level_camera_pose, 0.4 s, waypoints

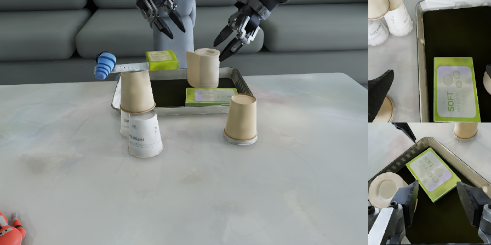R -21 204 789, 59 73 -34, -60 12 -79, 48. L 74 236 712, -66 75 -2, -3 0 100, 99. Camera 383, 0 51 86, 100 1 0
R495551447559573466440512421048 L518559428434575498497500600099

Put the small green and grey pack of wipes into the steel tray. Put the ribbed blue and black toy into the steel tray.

R482542426539584461414518452047 L512550416432573493490501599086
